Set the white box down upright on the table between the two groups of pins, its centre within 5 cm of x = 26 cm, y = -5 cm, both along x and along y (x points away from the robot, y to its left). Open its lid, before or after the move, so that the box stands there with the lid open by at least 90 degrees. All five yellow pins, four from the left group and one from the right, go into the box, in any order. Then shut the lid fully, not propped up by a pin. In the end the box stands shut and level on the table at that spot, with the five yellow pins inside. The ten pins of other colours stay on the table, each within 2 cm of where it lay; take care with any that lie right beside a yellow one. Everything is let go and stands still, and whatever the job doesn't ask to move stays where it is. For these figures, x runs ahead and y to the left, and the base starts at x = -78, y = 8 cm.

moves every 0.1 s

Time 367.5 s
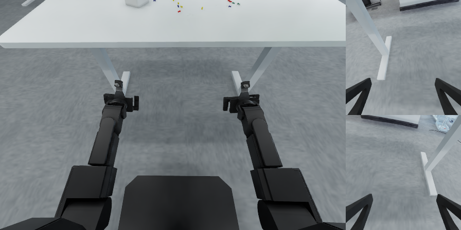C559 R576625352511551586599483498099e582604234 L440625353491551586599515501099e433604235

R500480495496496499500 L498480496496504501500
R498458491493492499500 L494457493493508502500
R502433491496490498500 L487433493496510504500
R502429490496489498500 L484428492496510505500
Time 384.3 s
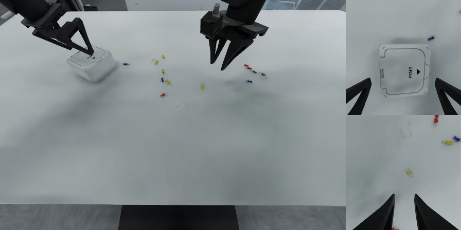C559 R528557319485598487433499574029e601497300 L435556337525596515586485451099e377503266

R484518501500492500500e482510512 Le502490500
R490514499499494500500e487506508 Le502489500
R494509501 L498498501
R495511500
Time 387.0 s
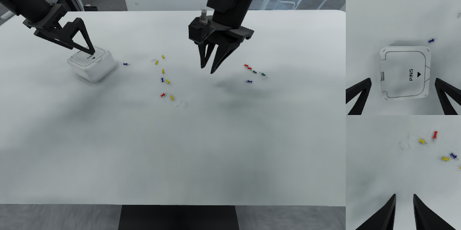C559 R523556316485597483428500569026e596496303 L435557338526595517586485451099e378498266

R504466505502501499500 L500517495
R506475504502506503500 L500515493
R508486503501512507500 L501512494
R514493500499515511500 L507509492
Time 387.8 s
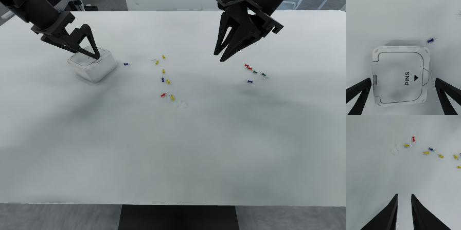C559 R527548316458590492454487588020e614499291 L438559337526595516586485451099e379499267

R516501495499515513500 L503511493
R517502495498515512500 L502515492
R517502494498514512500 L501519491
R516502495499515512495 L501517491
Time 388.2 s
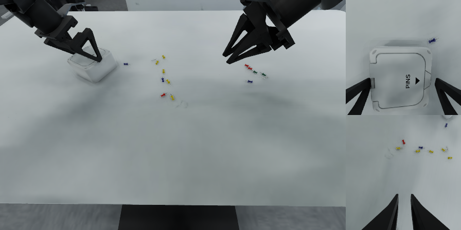C559 R531548315441581501477482596017e626506281 L438562337526595517586485451099e379499268

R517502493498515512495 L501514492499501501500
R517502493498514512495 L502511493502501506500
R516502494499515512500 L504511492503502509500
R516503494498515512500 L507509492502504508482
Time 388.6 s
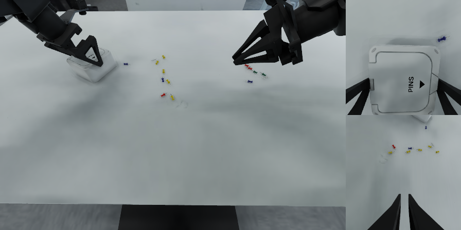C559 R536549314428568514501482598011e635512269 L437565337518596521587494452095e379500269

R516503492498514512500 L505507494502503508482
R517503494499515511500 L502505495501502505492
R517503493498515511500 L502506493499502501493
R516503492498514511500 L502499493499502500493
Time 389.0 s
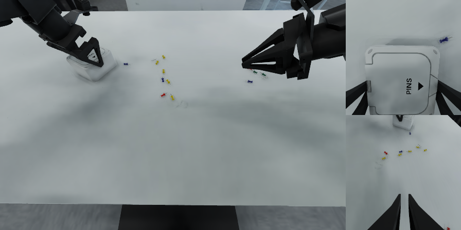C559 R540549313421555528525486596011e641515256 L437565338513596524587500451090e380499270

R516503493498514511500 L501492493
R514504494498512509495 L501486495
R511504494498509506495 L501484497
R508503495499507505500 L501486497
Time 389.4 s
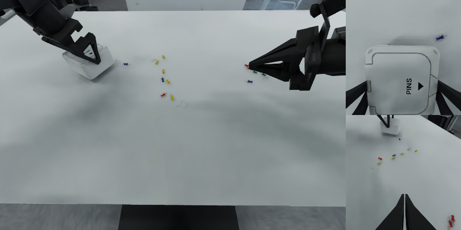C559 R544549312420545540540491591001e644515248 L437561337512597522587500450090e380497269

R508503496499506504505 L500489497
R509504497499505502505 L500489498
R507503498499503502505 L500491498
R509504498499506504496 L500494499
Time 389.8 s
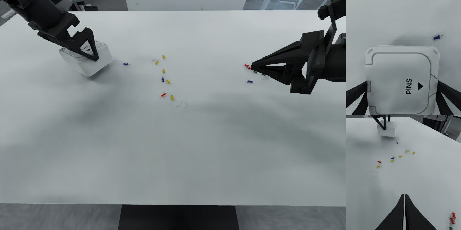C559 R545549311420540544546493589001e645515245 L437559337512597522586500450090e380496269

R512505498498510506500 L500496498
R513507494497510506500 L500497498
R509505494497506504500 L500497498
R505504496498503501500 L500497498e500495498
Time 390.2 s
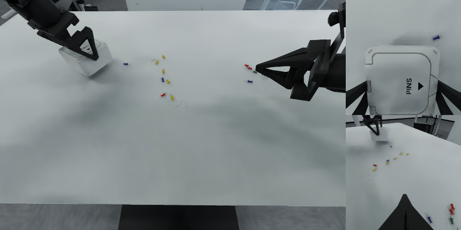C559 R547550310422534552554498584000e646515241 L437558337513597522586500450090e380496268

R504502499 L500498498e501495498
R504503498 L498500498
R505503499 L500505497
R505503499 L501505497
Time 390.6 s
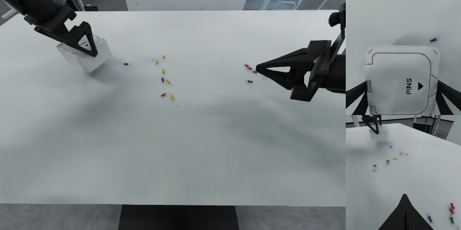C559 R547550310422534552555498584000e646515241 L437556337514596523586500449090e380495268

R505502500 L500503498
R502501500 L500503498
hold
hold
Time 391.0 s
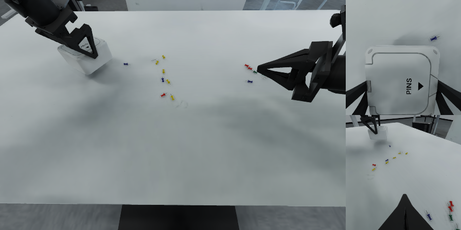C559 R548550310422535552556499583000e646515240 L437557336513597523586500449090e380495268

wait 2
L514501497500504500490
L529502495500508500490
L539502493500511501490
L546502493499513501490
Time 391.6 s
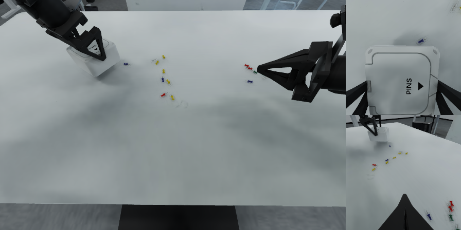C559 R548550310422535552556499583000e646515240 L446557335515596522581501442090e383494272

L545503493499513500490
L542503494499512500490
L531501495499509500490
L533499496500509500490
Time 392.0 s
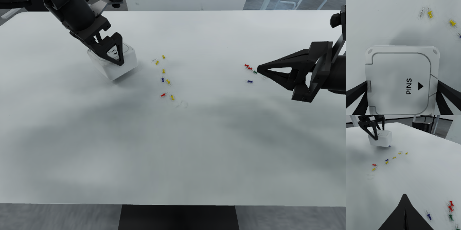C559 R548550310422535553556499583000e646515240 L458558332517597519573501432090e389492279

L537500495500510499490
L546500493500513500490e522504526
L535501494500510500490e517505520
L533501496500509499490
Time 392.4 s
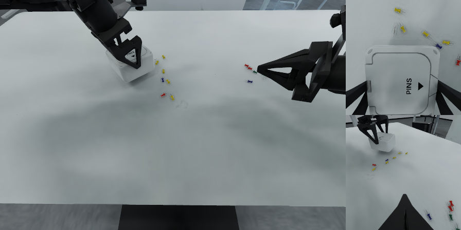C559 R548550310422535553556499583000e646515240 L471558330519597517564500423090e395492287

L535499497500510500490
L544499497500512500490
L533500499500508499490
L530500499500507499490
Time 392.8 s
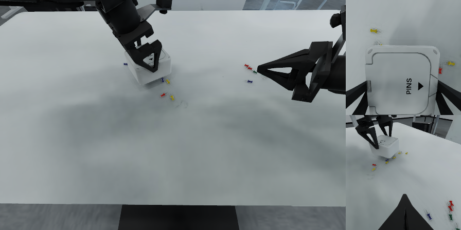C559 R548550310422535553556499583000e646515240 L483558327521597514553501416090e403491293

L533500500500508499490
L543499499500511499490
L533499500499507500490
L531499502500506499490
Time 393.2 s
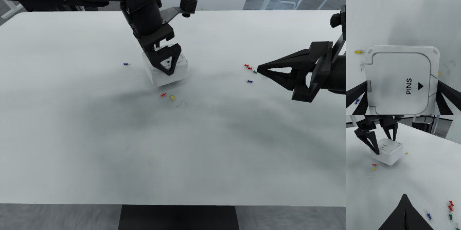C559 R548550310422535553556499583000e646515240 L495558325522597511543500410090e412491299

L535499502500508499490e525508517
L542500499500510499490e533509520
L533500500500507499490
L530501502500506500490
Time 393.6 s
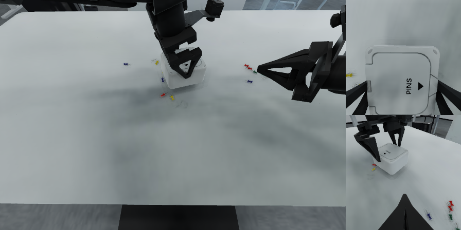C559 R548550310422535553556499583000e646515240 L507558323523597507531500405090e421493304

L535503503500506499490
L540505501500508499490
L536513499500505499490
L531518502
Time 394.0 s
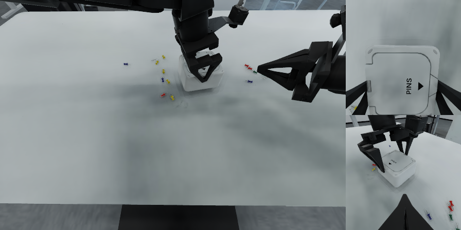C559 R548550310422535553556499583000e646515240 L519561322525597506523500403090e431494309

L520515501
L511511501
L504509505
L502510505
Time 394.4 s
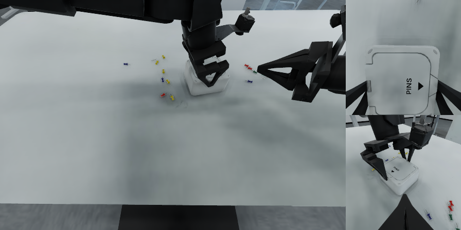C559 R548550310422535553556499583000e646515240 L523564321526596506522500403090e435497310

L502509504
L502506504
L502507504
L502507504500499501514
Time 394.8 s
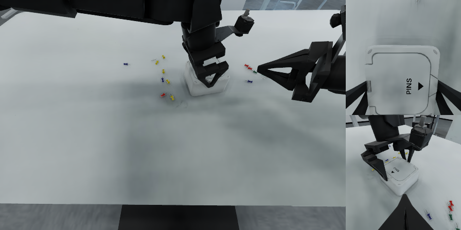C559 R548550310422535553556499583000e646515240 L523565322526596506522500402090e435497310

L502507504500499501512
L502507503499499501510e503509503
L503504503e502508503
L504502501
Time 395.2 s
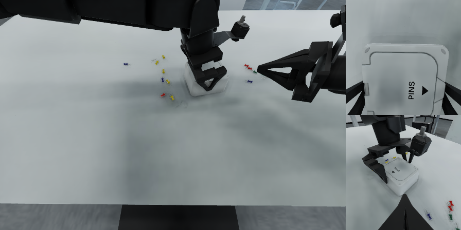C559 R548550310422535553556499583000e646515240 L522568322524597505523500403099e435499311

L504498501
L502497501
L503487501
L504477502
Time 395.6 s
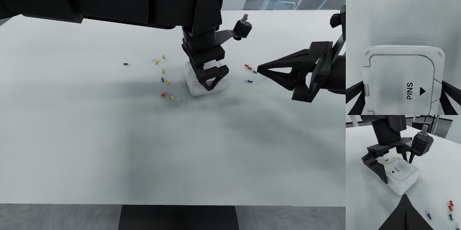C559 R548550310422535553556499583000e646515240 L523566322524597504523499403099e436499311

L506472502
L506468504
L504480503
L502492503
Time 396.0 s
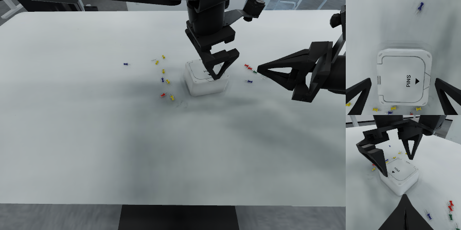C559 R548550310422535553556499583000e646515240 L524558323525597505524499403099e436495310

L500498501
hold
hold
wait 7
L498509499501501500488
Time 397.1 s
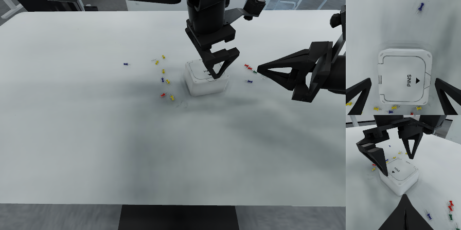C559 R548550310422535553556499583000e646515240 L524558323525597506524500403097e436494310

L496517499501503500488
L495519497500502500494
L494518497
L495515496
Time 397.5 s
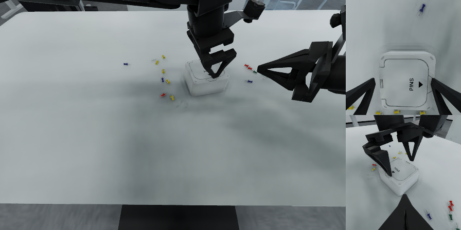C559 R548550310422535553556499583000e646515240 L525559324526596508522502402087e436495310

L495511495
L495509496
L496509495
L496509495
L496509495
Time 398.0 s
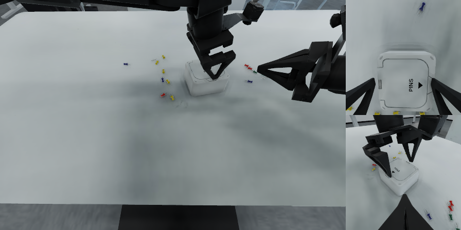C559 R548550310422535553556499583000e646515240 L525560323526596508522502402087e437496310

L496508496499501501482
L496506498499500501482
L496506500499499501491
L495505500
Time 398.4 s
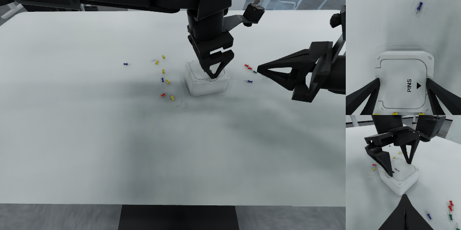C559 R548550310422535553556499583000e646515240 L525560323526596508521502402072e436496310

L496505500
L496505500
L496500501492500499500
L496496501484500497500
L497492509481497495500
L498490514481495495500
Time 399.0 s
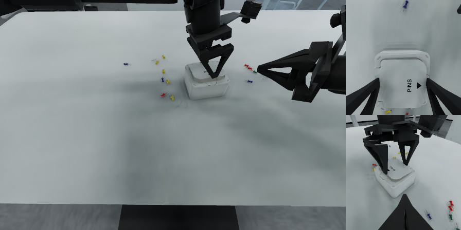C559 R548550310422535553556499583000e646515240 L524558320529595485517479404072e435499311

L499490515481495495500
L500491515482496495500e502509502
L500493515481496495500e503511503
L500491516482496496500
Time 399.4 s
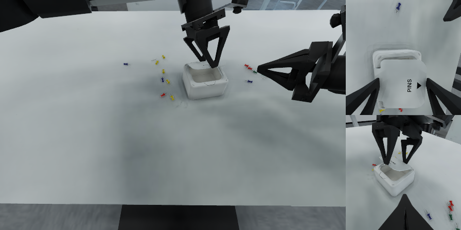C559 R548550310422535553556499583000e646515240 L523555321534585459517451414072e434504312

L502495514490496497500
L505498510498498498500
L506498503
L506498503
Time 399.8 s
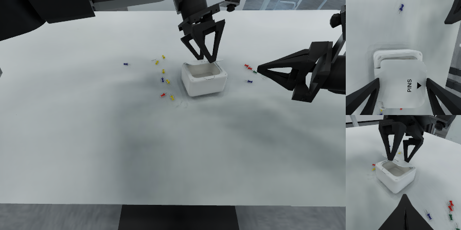C559 R548550310422535553556499583000e646515240 L522555324536582455518446418072e434506312

L506498502
L506498502
L505498501
L502499502
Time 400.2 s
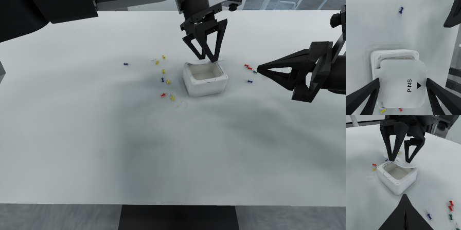C559 R548550310422535553556499583000e646515240 L524555324536581455518446418072e435506312

L501499501
hold
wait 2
R486505504
R473509508500502500500
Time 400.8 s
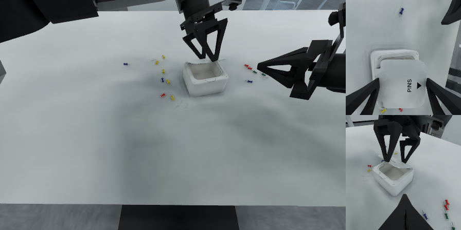C559 R548550313425535557560498580000e645515243 L524555324536581455518446418072e435506312

R469509500
R469509496498496501500
R476510506
R474509509
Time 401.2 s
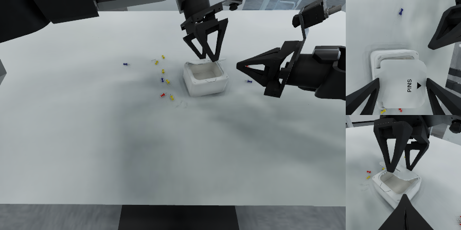C559 R537552315424534555558498581000e642521255 L524555324536581455518446418072e436506312

R478508510
R486507513
R487506514
R490504509 L500500500501499500519
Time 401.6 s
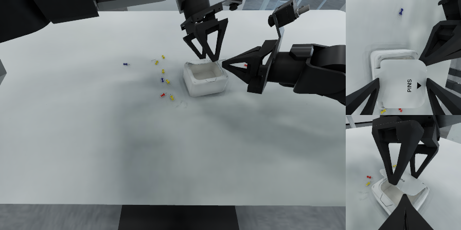C559 R530553318423534554557500582000e638524264 L524555324536581455518446418075e436506312

R496503505e497508505 L500499500501499500519
R501503504e499506500 L499499499500501500512
R501503503
R500503503
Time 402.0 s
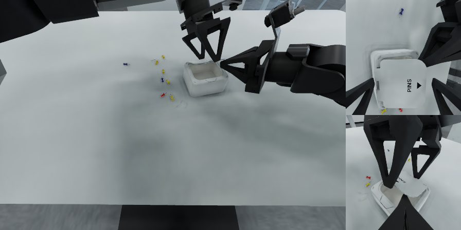C559 R530554319423535554557499582000e638525264 L524555324536581455518446418089e436506312

R500503503
R500502502
R499502501 L489490503501499500500
L478480506
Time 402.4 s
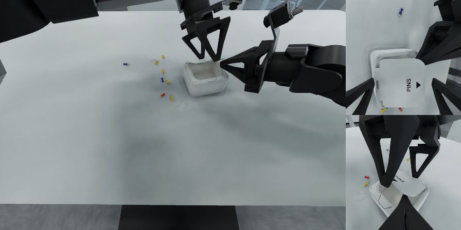C559 R530554319423535554558499582000e638526265 L523554324536581454518446418090e434505312

L479481507
L475479506507496500487
L473479499510495501487
L468476496512495501493
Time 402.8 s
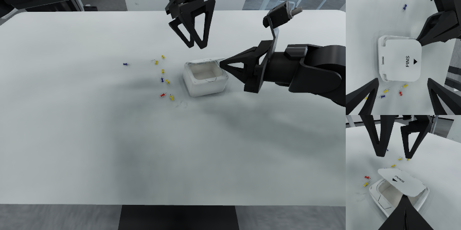C559 R530554319423535554557500582000e637526265 L514546326538585464524453415076e425500308

R498495504 L468475496512495501488
R496489509 L469477493511495501488
R495483512 L471477493511496501494
R495481518 L469476494512496501488
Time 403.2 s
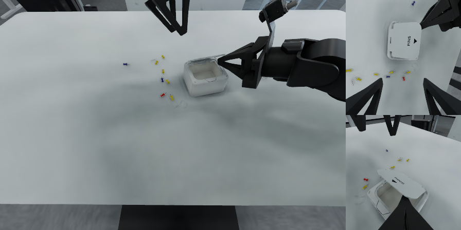C559 R528553322423536553557501582000e636526267 L502538326539590480531467411060e413492300

R495482523 L469476494512495501488
R495485524 L470476493512495501494
R496487525 L470477493512495501488
R496488526 L471477492511495501488
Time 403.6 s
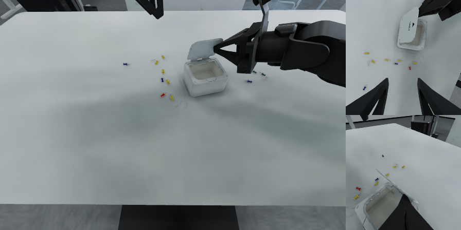C559 R526550330423536553557500582000e633526272 L491529325539592498539481410041e402487290

R497490526 L472478493511495501494
R498491518e495502507 L482486496507497500500e485486478
R503479515e499497502 L476481494510496500488e481486471
R505469515 L462475494514492503488
